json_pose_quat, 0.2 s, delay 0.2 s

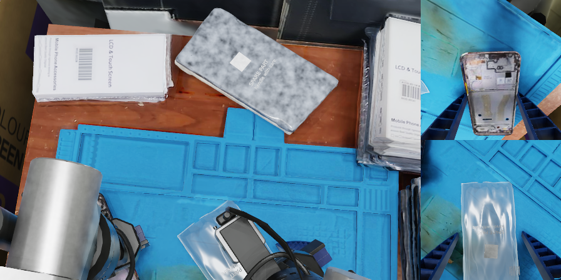R 222 -58 17, 31 27 -91, 65 -76 0, 101. L 215 130 22, 0 0 -100, -51 86 0, 73. Camera 131 -17 910, 28 3 -96, 10 -100 0
{"right": {"position": [0.222, -0.058, 0.017], "rotation": [0.073, -0.919, -0.336, -0.194], "gripper": 0.101}, "left": {"position": [0.215, 0.130, 0.022], "rotation": [0.003, -0.262, 0.965, 0.001], "gripper": 0.073}}

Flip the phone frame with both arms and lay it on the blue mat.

{"right": {"position": [0.222, -0.056, 0.015], "rotation": [0.076, -0.918, -0.337, -0.194], "gripper": 0.075}, "left": {"position": [0.214, 0.130, 0.018], "rotation": [0.001, -0.260, 0.966, 0.000], "gripper": 0.092}}
